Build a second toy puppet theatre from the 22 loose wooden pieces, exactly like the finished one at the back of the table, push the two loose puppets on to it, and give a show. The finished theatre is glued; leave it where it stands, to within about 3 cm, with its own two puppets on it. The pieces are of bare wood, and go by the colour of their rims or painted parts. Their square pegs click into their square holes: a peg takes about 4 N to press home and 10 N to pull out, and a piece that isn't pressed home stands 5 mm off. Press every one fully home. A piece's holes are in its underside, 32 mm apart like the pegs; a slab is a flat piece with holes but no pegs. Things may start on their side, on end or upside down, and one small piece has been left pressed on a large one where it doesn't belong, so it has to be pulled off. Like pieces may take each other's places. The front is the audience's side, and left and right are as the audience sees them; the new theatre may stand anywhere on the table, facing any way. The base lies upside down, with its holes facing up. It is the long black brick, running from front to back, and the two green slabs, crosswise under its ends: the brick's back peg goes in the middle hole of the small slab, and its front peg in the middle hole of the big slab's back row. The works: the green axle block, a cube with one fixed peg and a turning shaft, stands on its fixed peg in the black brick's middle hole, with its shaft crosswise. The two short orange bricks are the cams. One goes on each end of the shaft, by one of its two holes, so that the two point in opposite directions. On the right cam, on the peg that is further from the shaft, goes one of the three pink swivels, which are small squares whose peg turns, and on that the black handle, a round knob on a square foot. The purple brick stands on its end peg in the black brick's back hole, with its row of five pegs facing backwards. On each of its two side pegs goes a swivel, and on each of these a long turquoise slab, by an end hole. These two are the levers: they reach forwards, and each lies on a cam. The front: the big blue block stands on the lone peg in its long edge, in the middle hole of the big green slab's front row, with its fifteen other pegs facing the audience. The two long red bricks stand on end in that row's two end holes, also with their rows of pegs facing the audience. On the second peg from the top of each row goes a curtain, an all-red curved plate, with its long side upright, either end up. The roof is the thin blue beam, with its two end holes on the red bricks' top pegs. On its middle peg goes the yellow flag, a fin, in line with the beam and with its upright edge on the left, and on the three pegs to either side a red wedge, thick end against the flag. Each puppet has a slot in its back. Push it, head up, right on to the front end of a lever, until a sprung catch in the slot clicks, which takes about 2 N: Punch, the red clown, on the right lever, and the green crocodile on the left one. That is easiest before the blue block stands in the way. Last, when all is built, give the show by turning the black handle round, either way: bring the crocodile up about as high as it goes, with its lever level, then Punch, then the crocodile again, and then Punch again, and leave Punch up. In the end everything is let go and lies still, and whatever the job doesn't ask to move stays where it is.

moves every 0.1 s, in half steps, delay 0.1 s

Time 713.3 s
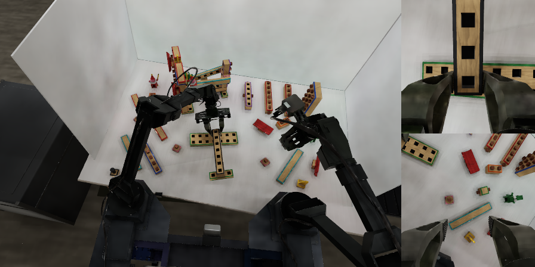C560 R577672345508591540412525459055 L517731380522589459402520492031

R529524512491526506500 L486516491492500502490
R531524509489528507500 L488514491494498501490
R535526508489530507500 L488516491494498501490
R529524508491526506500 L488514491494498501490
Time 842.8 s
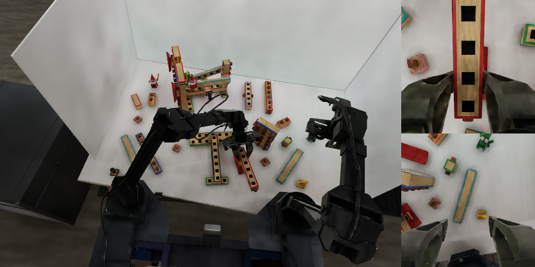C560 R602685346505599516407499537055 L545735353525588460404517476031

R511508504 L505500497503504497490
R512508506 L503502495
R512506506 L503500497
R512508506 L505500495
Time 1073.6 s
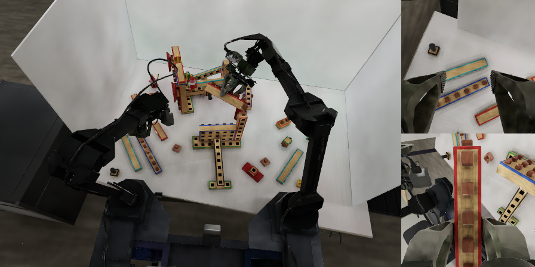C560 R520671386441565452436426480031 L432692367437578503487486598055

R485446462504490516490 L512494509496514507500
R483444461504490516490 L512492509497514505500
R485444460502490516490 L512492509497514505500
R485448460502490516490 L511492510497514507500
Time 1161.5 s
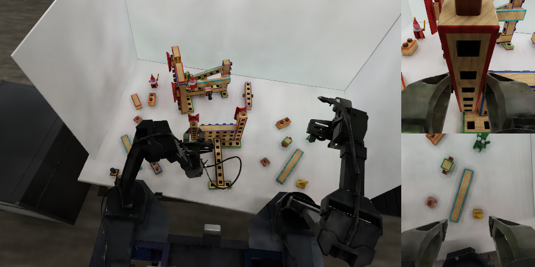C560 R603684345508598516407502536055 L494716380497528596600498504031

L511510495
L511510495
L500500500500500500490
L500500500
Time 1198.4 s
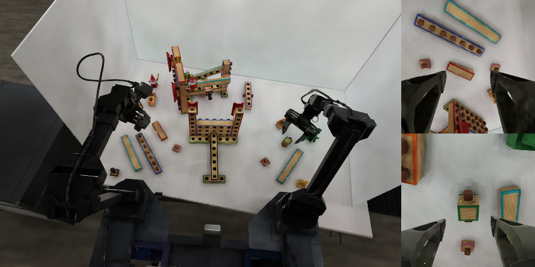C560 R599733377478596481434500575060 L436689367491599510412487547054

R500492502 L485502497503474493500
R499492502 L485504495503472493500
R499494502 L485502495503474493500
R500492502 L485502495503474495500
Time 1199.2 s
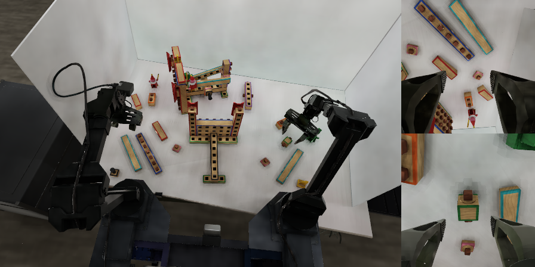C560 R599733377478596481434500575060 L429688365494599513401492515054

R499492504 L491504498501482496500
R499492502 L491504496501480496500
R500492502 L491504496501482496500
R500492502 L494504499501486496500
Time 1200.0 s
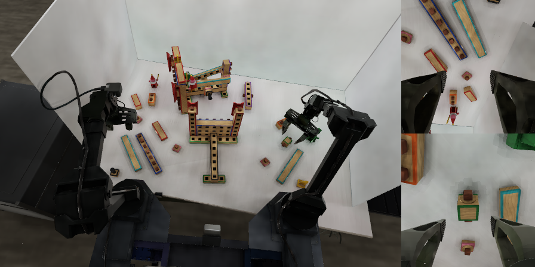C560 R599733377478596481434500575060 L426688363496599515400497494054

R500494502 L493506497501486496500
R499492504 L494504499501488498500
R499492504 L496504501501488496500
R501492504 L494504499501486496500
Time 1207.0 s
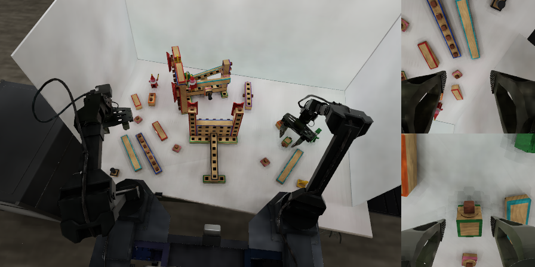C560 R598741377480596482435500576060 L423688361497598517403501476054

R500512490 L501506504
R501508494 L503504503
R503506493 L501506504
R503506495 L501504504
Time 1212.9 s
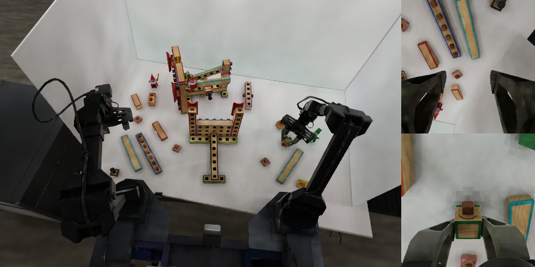C560 R597742376478596481434500575031 L423688361497598517403501476054

R506426515 L501504506
R506398525508500498490 L501504504
R505374530508500498490 L501506504
R505362530508500498490 L501506504
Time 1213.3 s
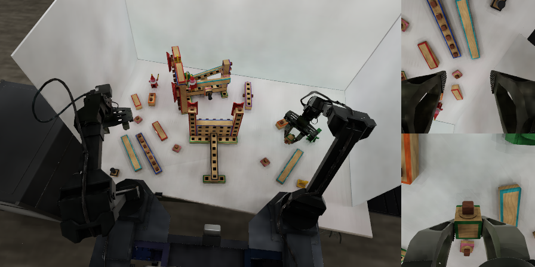C560 R598732376478595480434501575031 L423688361497598517403501476054

R497356523508500498490 L501506504
R492354518508500498490 L501504506
R465364516506506499490 L503506503
R438376516506512499490 L500506502
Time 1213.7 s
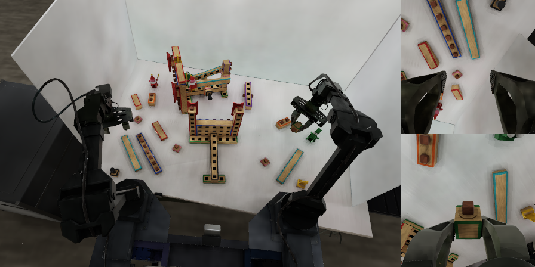C560 R598710378478596481436500577031 L423688361497598517403501476054

R417406515506512501490 L501506504
R409430515507510503490 L503506503
R412444512507512503490 L501506504
R441458510506506501490 L503506503
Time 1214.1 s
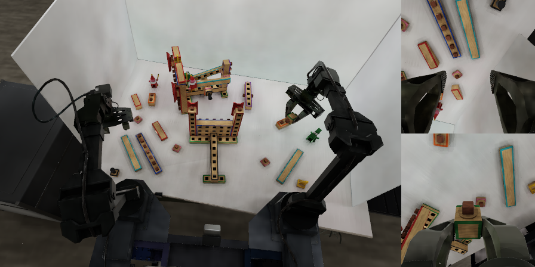C560 R586697380476595482443501582031 L423688361497598517403501476054

R436470509506508501490 L501506504
R425478505505512503490 L500506502
R409480505505514503490 L501506504
R432484499505508503490 L501504506
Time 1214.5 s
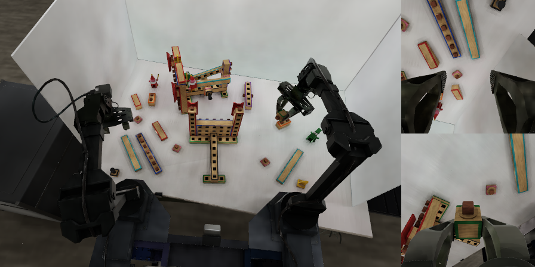C560 R576694381474595484450501587031 L423688361497598517403501476054

R433488495503510503490 L501506504
R425488495503514505490 L501504504
R409490490501516506490 L501506504
R428488492503506503490 L501506504
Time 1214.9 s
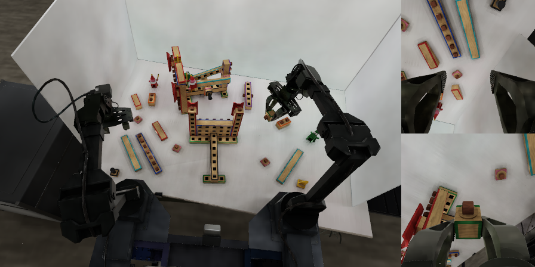C560 R565693380471595486459501591031 L423688361497598517403501476054

R432488489501508504490 L501506504
R427490486499514504490 L501506504
R410492482499516506490 L501504504
R431492485501508506490 L501506504
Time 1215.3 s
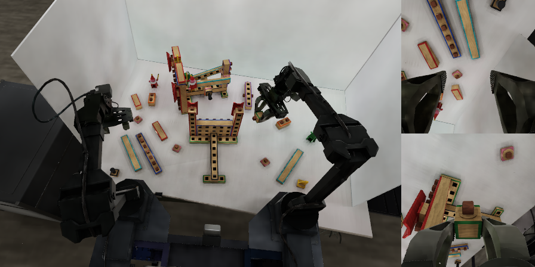C560 R553693378469594486467503594031 L423688361497598517403501476054

R434494482499508506490 L501506504
R427492476497514507490 L501506504
R413494469496516507490 L503506503
R433492477499508504490 L503506503
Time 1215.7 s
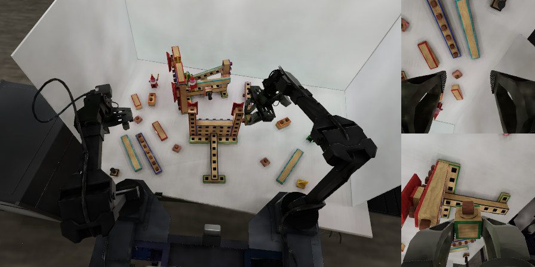C560 R542694376465593487476505597031 L423688361497598517403501476054

R436496472497508505490 L501506504
R431496469495514505490 L501506504
R415498462496516507490 L501506504
R435494470497510507490 L501504504
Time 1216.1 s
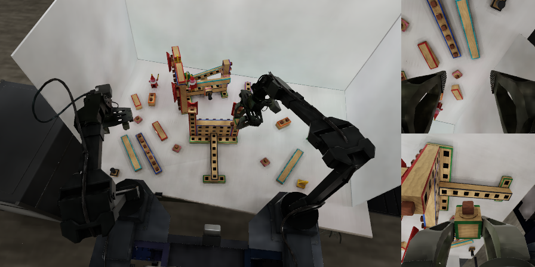C560 R532695371462592486485509598031 L423688361497598517403501476054

R439500467495510505490 L501506504
R436504462493514506490 L501504506
R423508452491516506490 L501506504
R442500462495508505490 L501504504
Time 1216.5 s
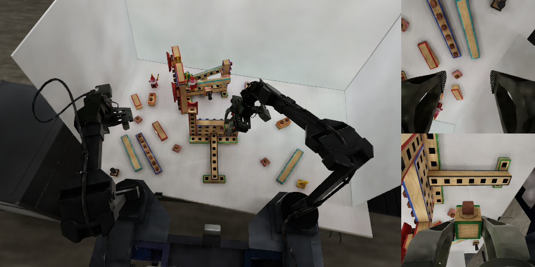C560 R522697366459590485494513599031 L423688361497598517403501476054

R458524471495506505490 L500504502
R465546475495506503490 L502506501
R458564471493508504490 L501504504
R467546475495504503490 L502506501
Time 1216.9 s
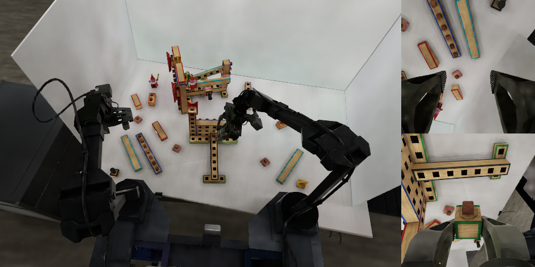C560 R515702362456589485499517599031 L423688361497598517403501476054

R483550481 L501504504
R493556489 L503504503
R496558491 L501504504
R495552489 L503504503
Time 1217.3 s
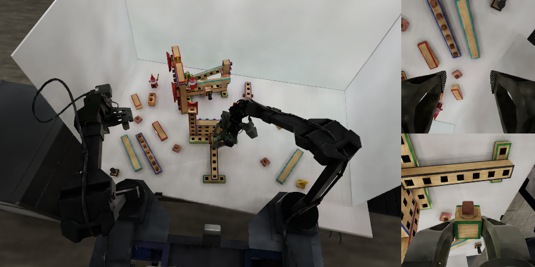C560 R513712360456588484500518598031 L423688361497598517403501476054

R496534491500500498490 L501504504
R496528491 L501504504
R494526493 L500504502
R494524491 L502504501
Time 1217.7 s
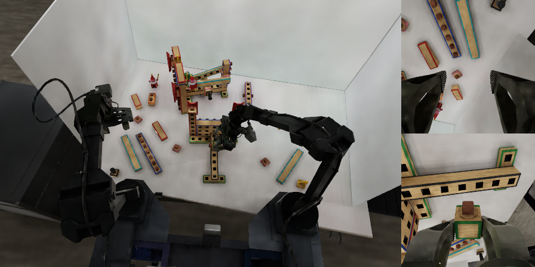C560 R514718360456589484501518598031 L423688361497598517403501476054

R492520492 L501504504
R491518490 L500506502
R493518489 L501504504
R494516491 L501504504
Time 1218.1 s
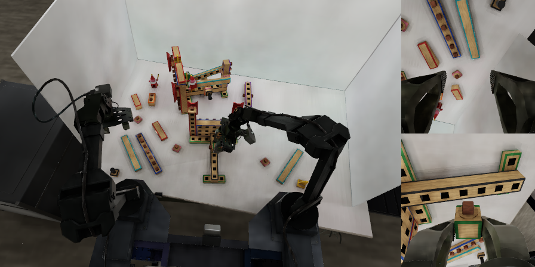C560 R514722360456589484501518598031 L423688361497598517403501476054

R494514491 L503504503
R493508489 L503504503
R494504491 L501504504
R492500492 L502506501
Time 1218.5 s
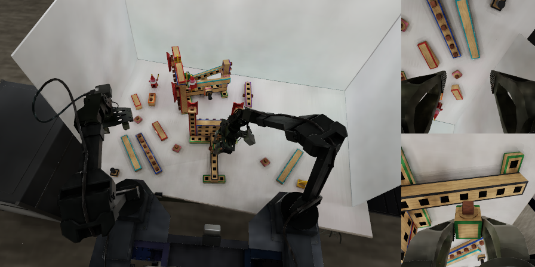C560 R514724360456589484501518598031 L423688361497598517403501476054

R494502491 L500504502
R492500492 L501504504
R492500492 L500504502
R494502491 L502504501
R494500491 L502504501
R492500494 L503504503
R494500491 L501504504
R492500492 L501504504
R494500493 L501504504
R494500491 L503504503
R494500493 L501504504
R494500493 L501504504
R494500491 L502504501
R492500492 L502506501
R492500492 L501504504
R495500495 L503504503
R495500495 L503506503
R494500493 L501502504
R494498493 L501504504
R495500495 L501504504
R493498496 L502504501
R494500493 L502504501
R494506491 L503506503
R491510490501496498490 L503504503
R491510490 L501504504
R491514490 L502504501
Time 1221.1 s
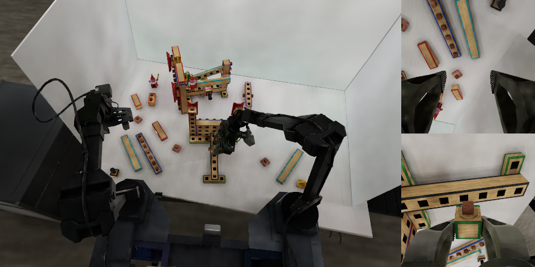C560 R513725359457589484501518598031 L423688361497598517403501476054

R491514488501496498490 L502504501
R493512489 L501502504
R494510491 L503504503
R494508493 L502504501
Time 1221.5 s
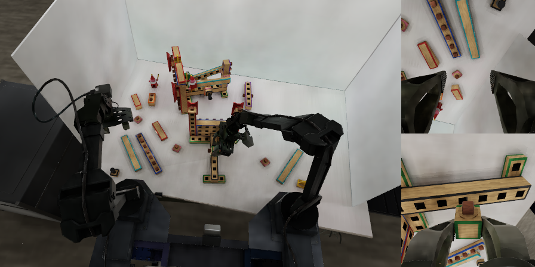C560 R513727359458589484500517598031 L423688361497598517403501476054

R494510493 L503502503
R494508491 L503504503
R494508493 L501504504
R496508491 L501504504
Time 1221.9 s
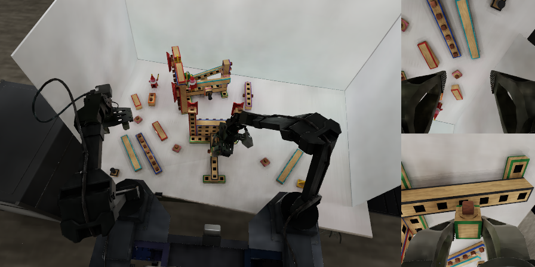C560 R513729359458590484500517599031 L423688361497598517403501476054

R496508493 L500504502
R494508491 L501506504
R494508493 L501504504
R496508493 L502504501
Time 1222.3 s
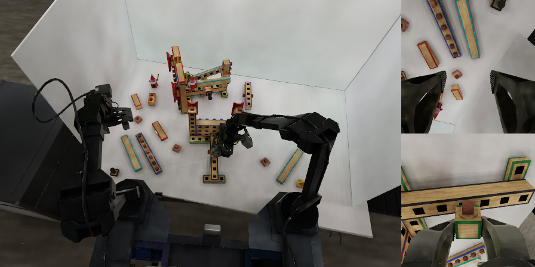C560 R513730359458590484500517598031 L423688361497598517403501476054

R496506491 L502504501
R500500500 L502506501
R500500500 L503504503
R500500498 L502506501
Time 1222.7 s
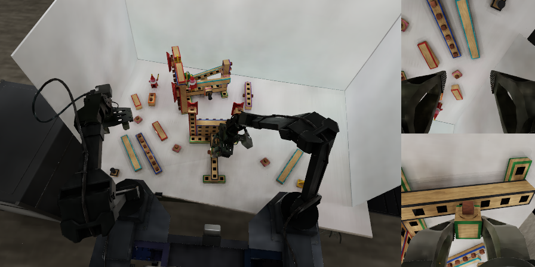C560 R513730359458589484500517598031 L423688361497598517403501476054

L500504502
R503508495496502499490 L502504501
R506516490493504497490 L500504502
R510514498495504497490 L501504504
R513512503 L503504503
R514510509499502496490 L500504502
R518508516 L501504504
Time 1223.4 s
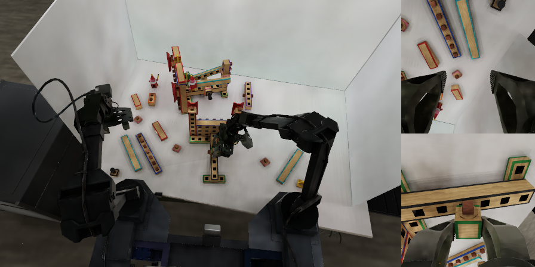C560 R513730359457589483501519598031 L423688361497598517403501476054

R520510516 L503504503
R523508519503502497490 L502504501
R526510523 L501502504
R531510528503504497490 L501504504
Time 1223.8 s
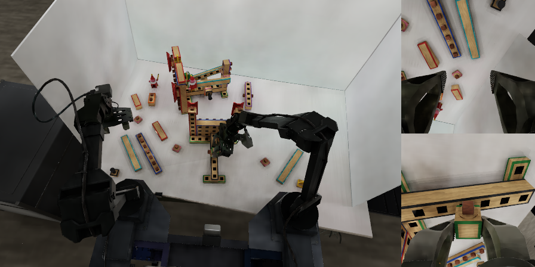C560 R513730359458589482500519598031 L423688361497598517403501476054

R523508521505504495490 L502504501
R514506517509506494490 L501504504
R507504504510502491490 L503504503
R506504501511502487490 L500504502
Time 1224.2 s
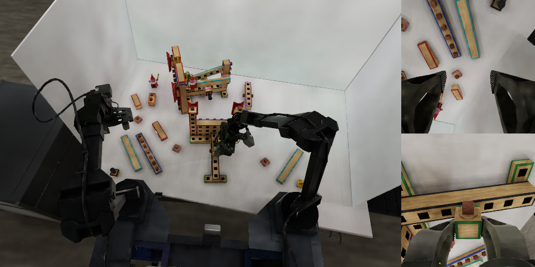C560 R515731360459590484500517598031 L423688361497598517403501476054

R504504501513502487490 L503504503
R503508497513500487490 L503504503
R501508498511502487490 L503504503
R501508494511500487490 L503504503
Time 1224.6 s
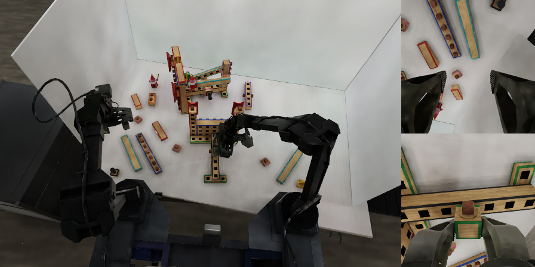C560 R514731360466594491501510599031 L423688361497598517403501476054

R499510494509500488490 L501504504
R498514490510500489490 L503506503
R495514489508500490490 L503504503
R492514485508500490490 L503504503
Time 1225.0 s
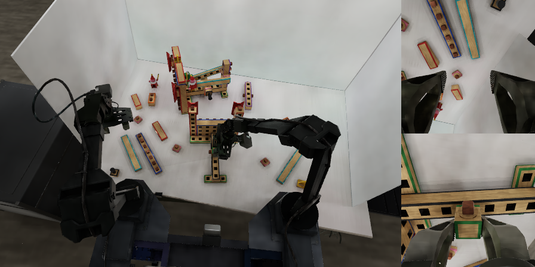C560 R514731360472596497502504600031 L423688361497598517403501476054

R496522484502500491490 L501502504
R503530479496498493490 L502504501
R507530478495498495490 L501504504
R509534475492500494490 L502504501
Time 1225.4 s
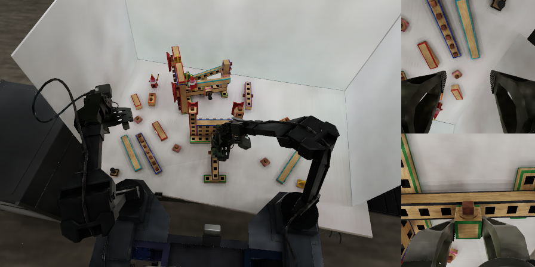C560 R514732359475597500502501600031 L423688361497598517403501476054

R510538473492498494490 L501504504
R514538470490500492490 L503504503
R512532473492500494490 L503504503
R512534473492498492490 L503504503
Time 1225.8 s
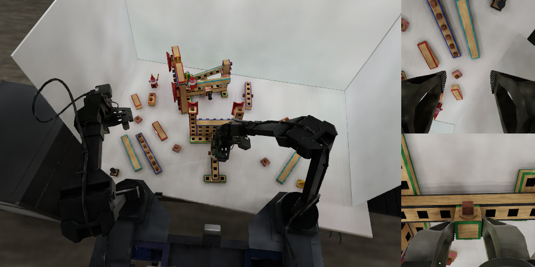C560 R514733359475597500501501600031 L423688361497598517403501476054

R510532473492500494490 L501504504
R512532473490500494490 L501504504
R507526478493500496490 L503506503
R503516485495500497490 L502504501
R497512488498500499490 L502504501
R493502496500500500490 L503504503
R493502497 L503504503
R493504496 L501504504
R494504493 L503504503
R494506493 L500504502
R494506493 L500504502
R494506493 L502504501
R495506495 L502506501
R494506493 L503504503
R494504493 L501504504
R493504496 L503504503
R495504495 L500506502
R495506495 L501504504
R494506493 L502504501
R494506493 L502504501
R494506493 L501504504
R495504495 L500504502
R493504496 L502506501
R496506493 L501504504
R494506493 L501502504
R495506495 L502504501
R494506493 L501504504
R495504495 L502504501
R496506493 L503504503
R494506493 L500504502
R496506493 L502504501
R494506493500500500524 L501504514498502499507
R494504493500500500524 L502502528500504498507
R497504495498502500520 L505500538500504500500
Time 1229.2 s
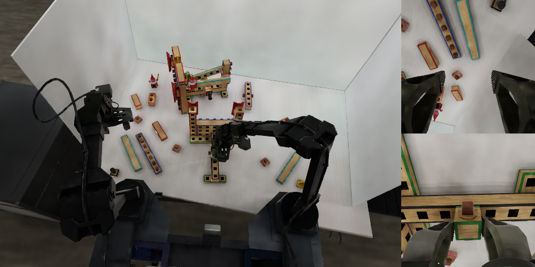C560 R514734359475597500502501600042 L423688362497599516403501476059

R494502491 L504496542502508500500
R494502491 L504494536502508500500
R495500495 L504494536502506501500
R495500495 L505494540502506501500
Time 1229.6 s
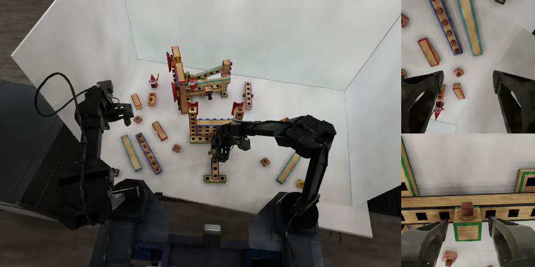C560 R514734359475597499503501600053 L423688366498599516403501478061

R497500495 L504496544502506501500
R497500495 L504498544502506500500
R497500495 L505496546504506501500
R495500495 L507498546502506501500
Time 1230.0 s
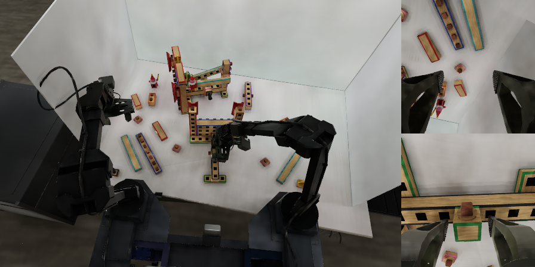C560 R514734359475597499503502600053 L423689372498599516402501479061

R495498495 L506496544502506501500
R497494497 L506498544502506500500
R498486499 L506500544502506500500
R496480499 L507500546504506499500
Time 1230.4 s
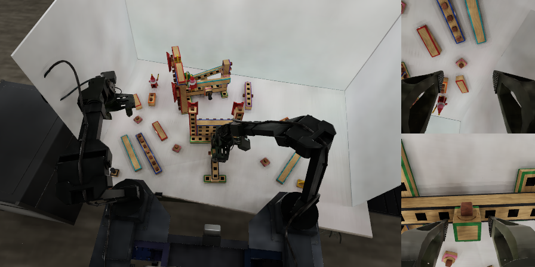C560 R514734359475597499503502600053 L423689378498599517402501481061

R494474501 L510502545504508499500
R492470508505500503500 L509500547504508501500
R490468511507500503500 L510500545504508501500
R492468510505500503500 L511500547504508501500
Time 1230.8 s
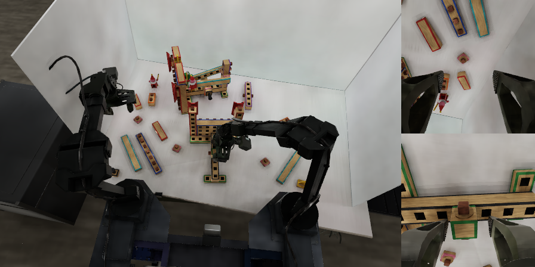C560 R514732358476597498503503600053 L423690384498598518402502483061

R490470509505498503500 L508498541504506501500
R490468509505500505500 L509500539502506501500
R492468508 L510502541502506501500
R492466510 L510504543502506501500
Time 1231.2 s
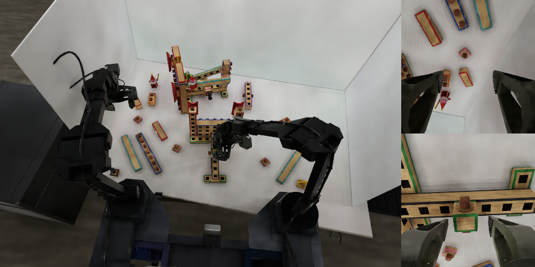C560 R514729358476597499503502600053 L423691389498598518401501484061

R494466508 L513504546504506501500
R496464509 L510504543504506501500
R494464512 L513502546504508501500
R494464512 L512502544504506499500
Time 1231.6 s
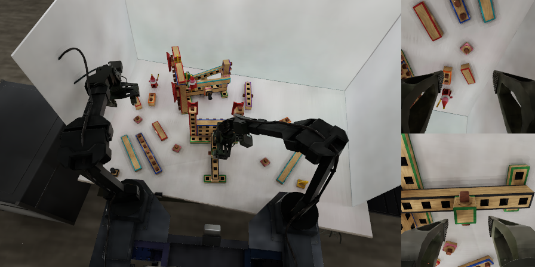C560 R514726358475597499503502600053 L424693394498598518401501486061

R496470511 L511502538504506501500
R502466516507498503500 L511502538504506501500
R506462517507496503500 L513504540504506501500
R509458521507496503500 L514508542504506501500
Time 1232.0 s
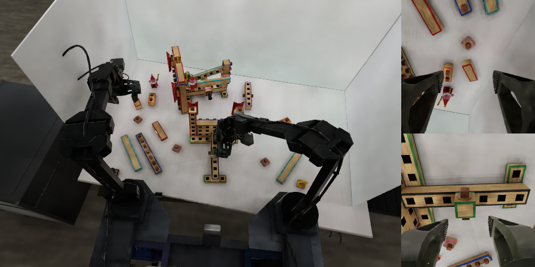C560 R515722358475597499502502600053 L424695400499598519401501487061

R513460520506496501500 L516506541504506501500
R513458520507494503500 L514506542504508501500
R513458520507494503500 L514506542504506499500
R513458520509494502500 L514506544504506499500
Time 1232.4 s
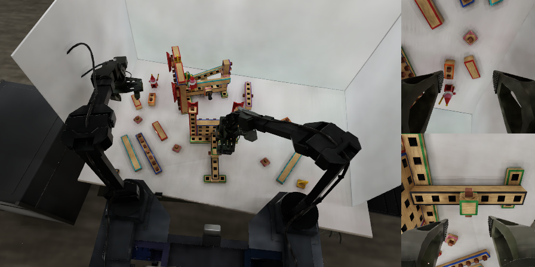C560 R517717360476597499499500600053 L425697405499598519401501489061

R508464517506496501500 L514502536504506501500
R514472517506494501500 L517502537504506501500
R519472520509492502500 L515504538504506501500
R529476520508490500500 L515508538504506501500
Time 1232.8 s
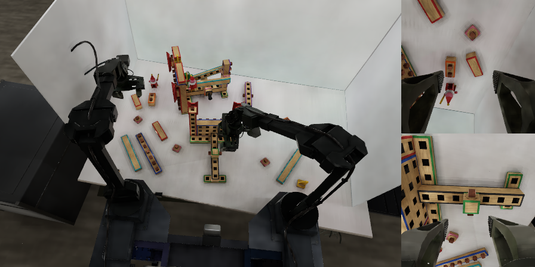C560 R520713361476597500495499600053 L426699409499598519400501491061

R530478516508490500500 L515508540506506501500
R532480515508490498500 L515508540506506501500
R530478514508492498500 L517506539504506501500
R533482511506492499500 L517506539504506501500
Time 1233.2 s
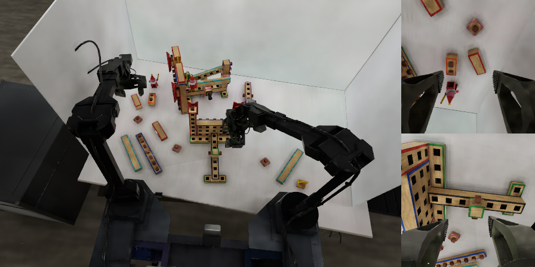C560 R525710364476597503489494599053 L427703414499598520400501492061

R529484510506492499500 L517504537504506501500
R531484509506492499500 L518506535506506501500
R533484511508490498500 L517506537506506501500
R531482511508490498500 L517506539506506501500
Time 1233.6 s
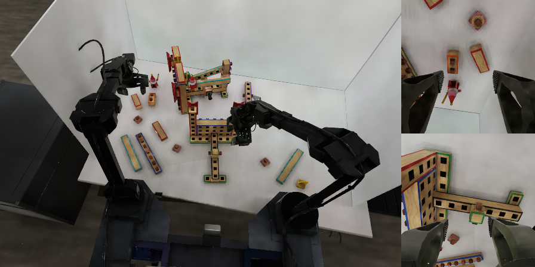C560 R530708365477597504483492598053 L428706419499598520400501493061

R533484511506490499500 L519508539504506499500
R535484510506490499500 L521510536504506499500
R535484508508490498500 L519508537506508501500
R533484511507490496500 L520508534506508501500
